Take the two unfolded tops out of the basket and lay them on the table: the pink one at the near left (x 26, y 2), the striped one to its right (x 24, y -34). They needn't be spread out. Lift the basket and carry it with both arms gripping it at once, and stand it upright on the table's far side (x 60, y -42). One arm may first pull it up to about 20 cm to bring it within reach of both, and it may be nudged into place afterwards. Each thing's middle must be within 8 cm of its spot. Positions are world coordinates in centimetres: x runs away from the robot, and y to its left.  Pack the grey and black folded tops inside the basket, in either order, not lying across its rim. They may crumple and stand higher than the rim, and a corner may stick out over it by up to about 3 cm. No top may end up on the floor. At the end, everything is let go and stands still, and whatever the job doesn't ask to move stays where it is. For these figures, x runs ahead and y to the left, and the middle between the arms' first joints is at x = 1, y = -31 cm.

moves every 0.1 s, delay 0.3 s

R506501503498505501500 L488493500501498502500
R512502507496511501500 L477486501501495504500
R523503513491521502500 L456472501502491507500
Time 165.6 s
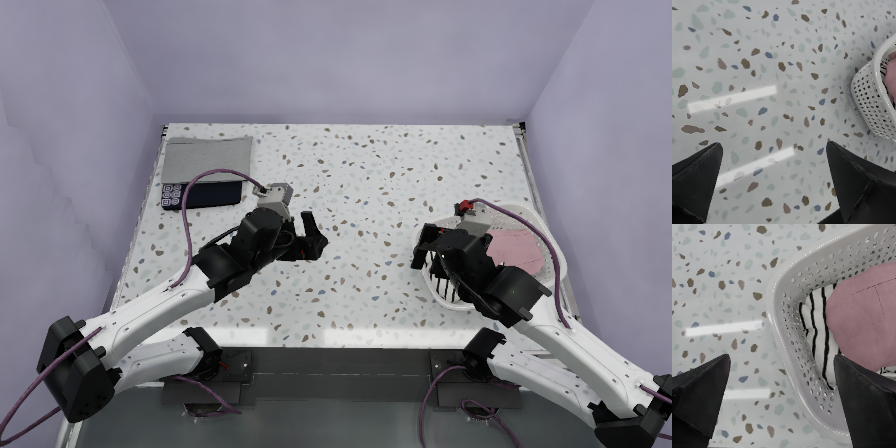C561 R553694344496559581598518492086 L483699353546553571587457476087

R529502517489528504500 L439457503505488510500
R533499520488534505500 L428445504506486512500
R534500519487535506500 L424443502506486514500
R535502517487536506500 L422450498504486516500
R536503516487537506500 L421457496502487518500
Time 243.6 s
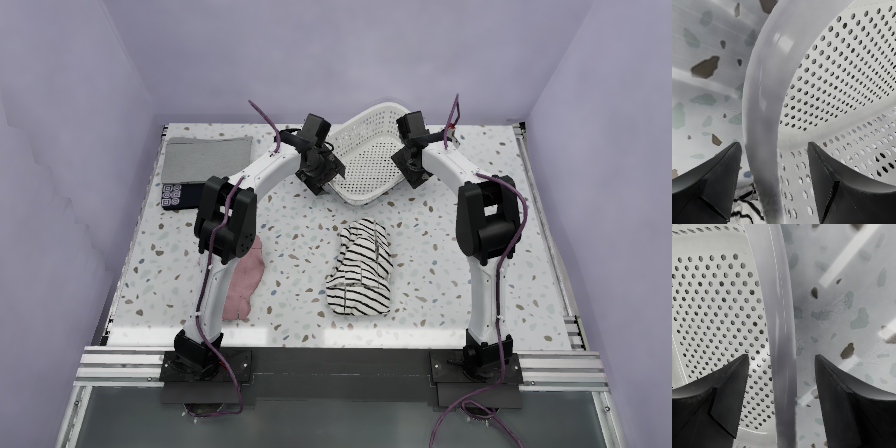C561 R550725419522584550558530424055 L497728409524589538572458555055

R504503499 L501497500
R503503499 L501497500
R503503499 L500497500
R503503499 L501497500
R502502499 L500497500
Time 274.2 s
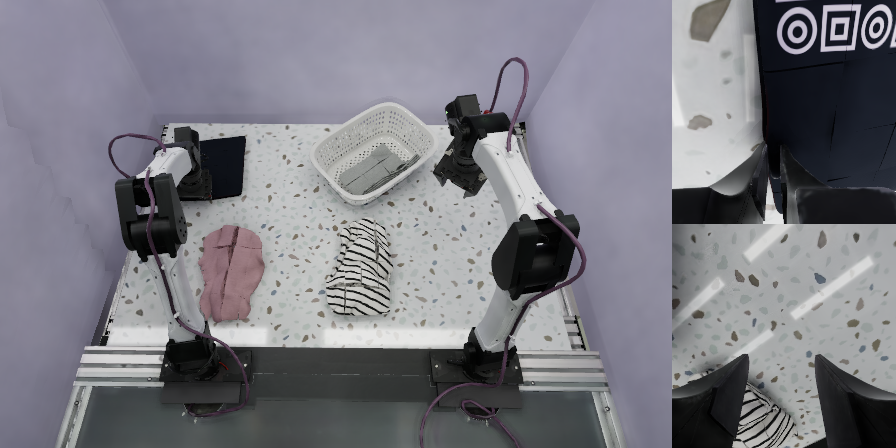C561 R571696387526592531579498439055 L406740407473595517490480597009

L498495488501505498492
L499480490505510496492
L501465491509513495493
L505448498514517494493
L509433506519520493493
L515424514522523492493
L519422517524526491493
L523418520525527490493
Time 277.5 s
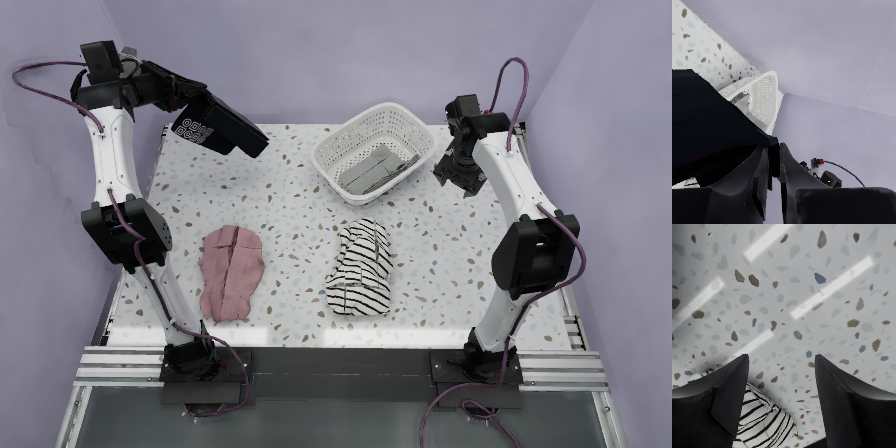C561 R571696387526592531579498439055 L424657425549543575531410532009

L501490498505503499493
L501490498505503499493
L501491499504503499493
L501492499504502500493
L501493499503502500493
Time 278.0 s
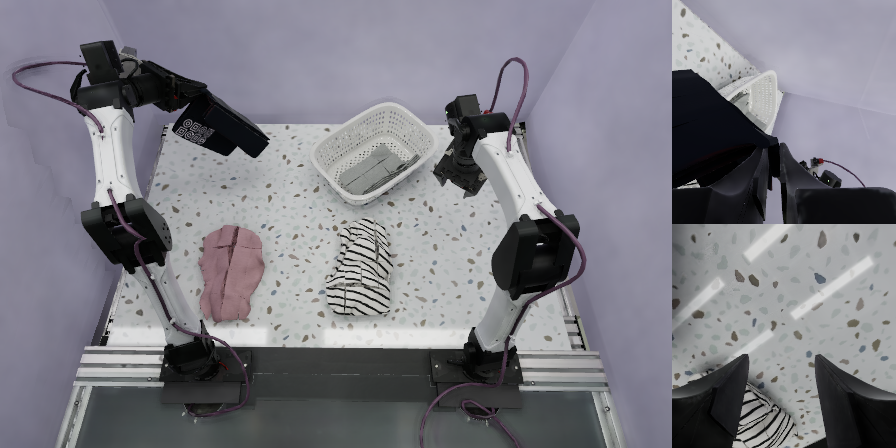C561 R571696387526592531579498439055 L424656425550542575530410531009

L501494499
L501495499
L500495499
L500495499
L500495499
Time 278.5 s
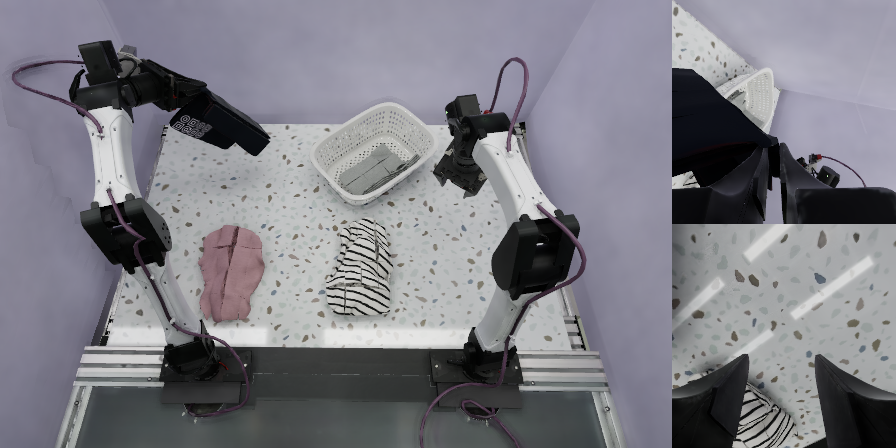C561 R571696387526592531579498439055 L425656425552541575530409529009

L500496500
L500496499
L500495499
L500496500
L500496499
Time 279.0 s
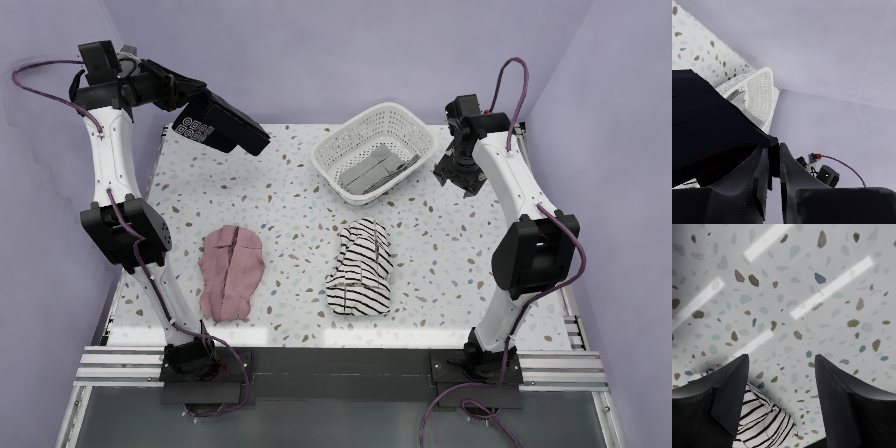C561 R571696387526592531579498439055 L425655425552541575530409529009

L500496499
L500496499
L514493497
L528491494501500502493
L552486489500500503493
L573475485501499504493
L587466482502499505493
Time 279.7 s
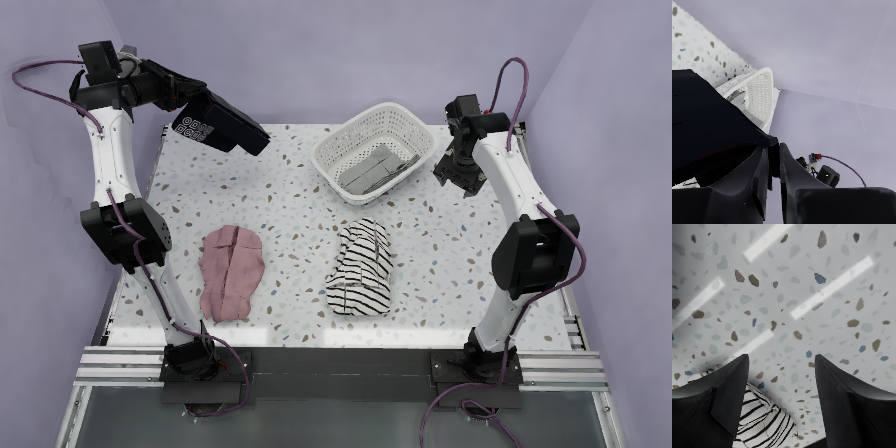C561 R571696387526592531579498439055 L425657425552541575530409529009

L588464482503497505493
L581469485501494505493
L574477488499492505493
L572480492499491504493
L571477493500490504493
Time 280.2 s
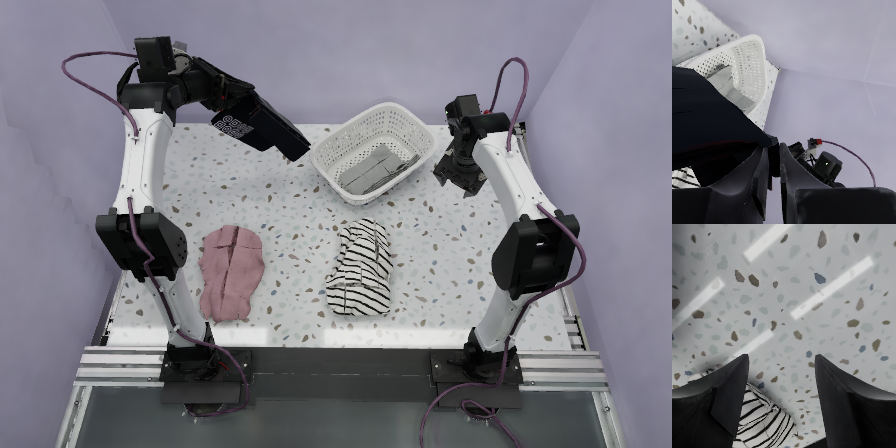C561 R571696387526592531579498439055 L460650417556544570535411527009

L570485506502490500493
L569500519502490497493
L562517537503490492493
L557520551508490488493
L551517557513490485493
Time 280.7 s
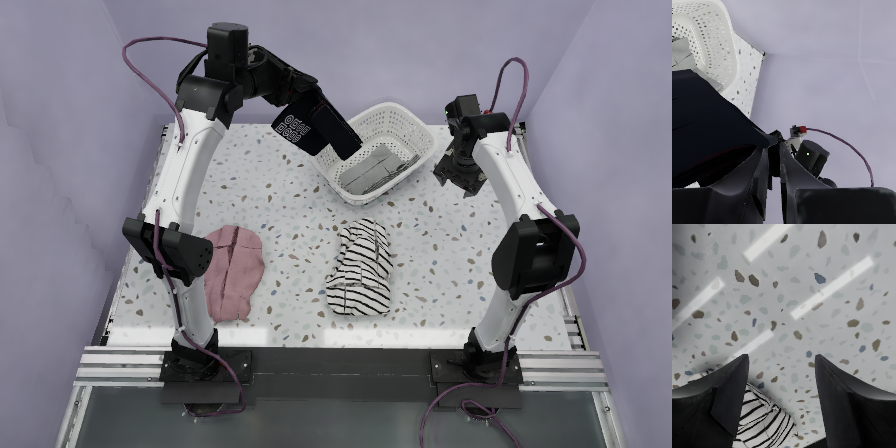C561 R571696387526592531579498439055 L493641411557543570537410525009

L547515558516491484493
L544519552515492486493
L541523547513493488493
L534530538510494492493
L529534531507494495493
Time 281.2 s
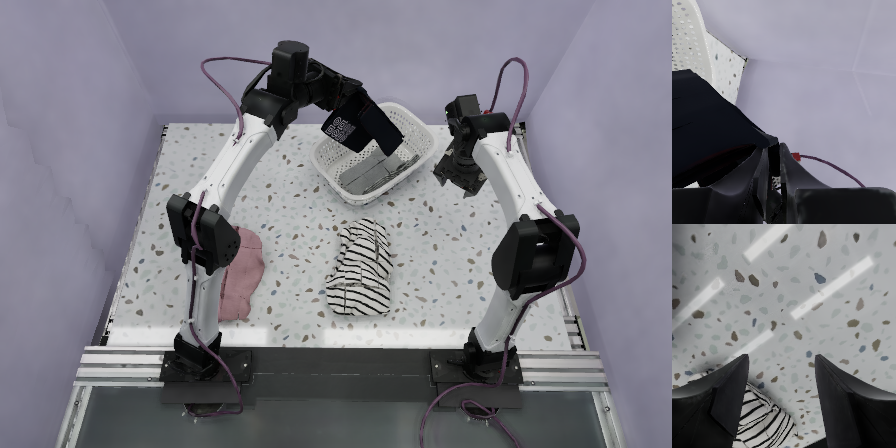C561 R571696387526592531579498439055 L513656427558532575525406522009

L516536520502495502493
L506538511497495508493
L491535498492495515493
L480536488487495522493
L473541482484496525493
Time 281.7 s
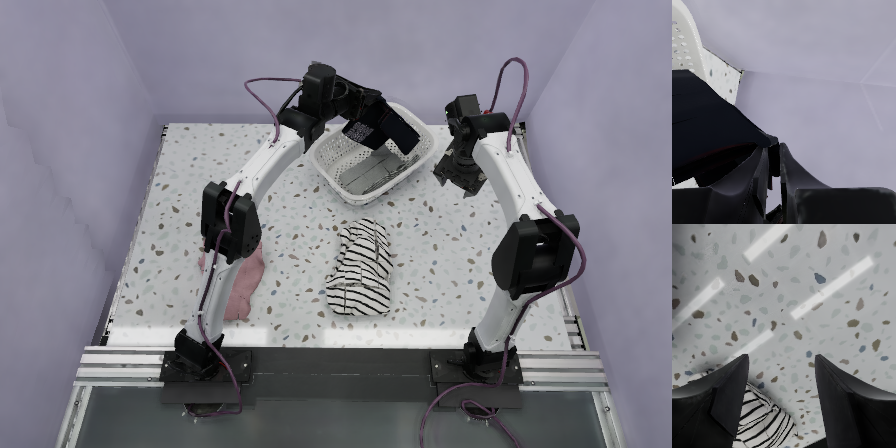C561 R571696387526592531579498439055 L523673436558531575522405521009

L468540477484496526493
L468537478488497522493
L468534478491497519493
L469535479494497515493
L469534483497496512493
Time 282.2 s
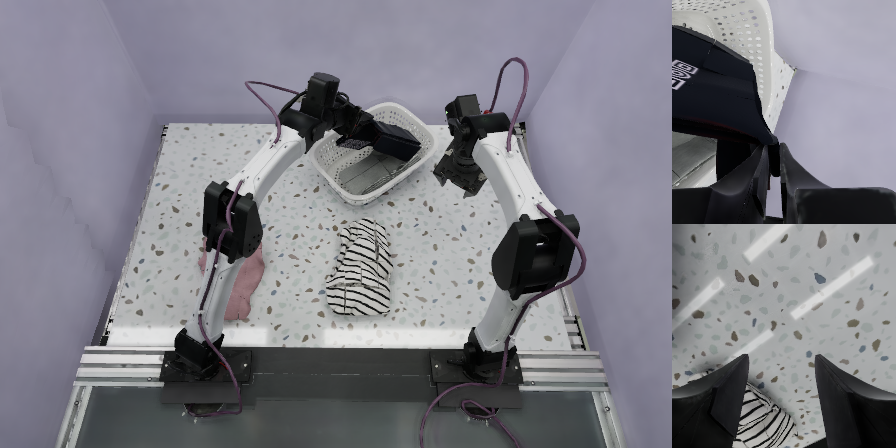C561 R571696387526592531579498439055 L518689430549556567542417537009

L471531489501496508493
L475526497505495505493
L478519502508496503493
L481514505510496501493
L486500508510496501493
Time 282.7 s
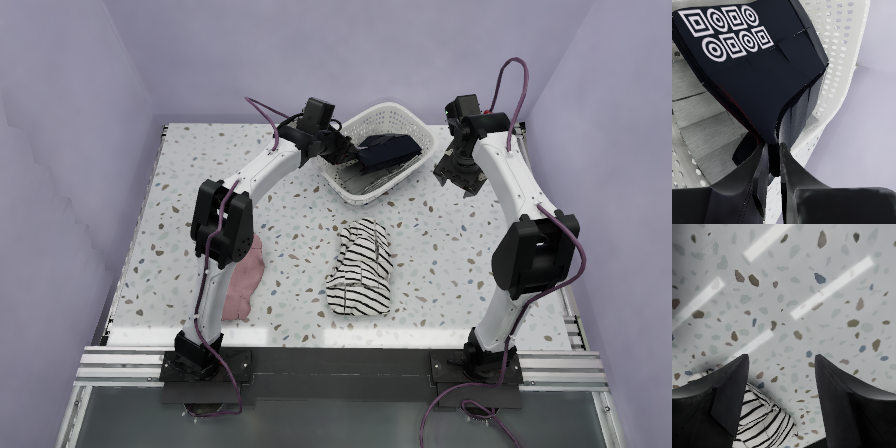C561 R571696387526592531579498439055 L509710419542570557553430547009

L488491510509496501493
L489488511507496502493
L488490510506495503493
L489491508505496503493
L489491507505496504493
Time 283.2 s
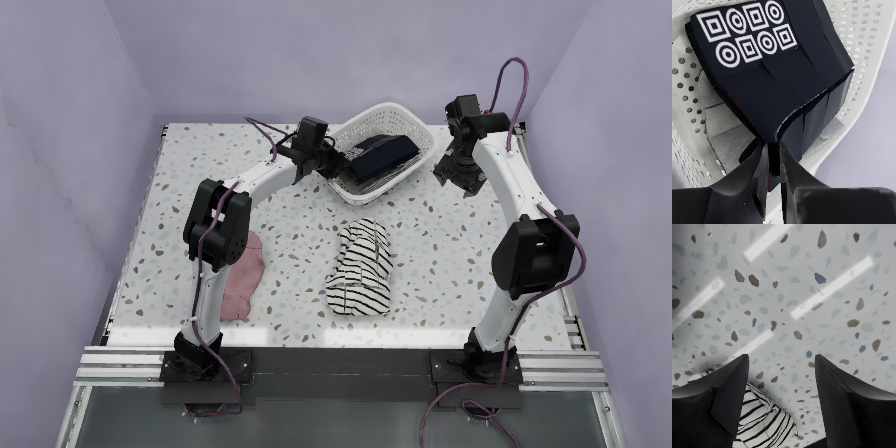C561 R571696387526592531579498439055 L507716418543567560552427544009

L489492507504496504493
L490492507504496504493
L489492507504496503493
L490491507504496503493
L490492507504496503493
L490492507504496504493
L490492506504496504493
L490492506504496504493
L490492506504496503493
L490492507504496503493
L490492506504496504493
L490492506504496504493
L490492506504496504493
L490492506504496503493
L490492506504496503493
L490492506504496503493
L490494506503496503493
L491494506503496503493
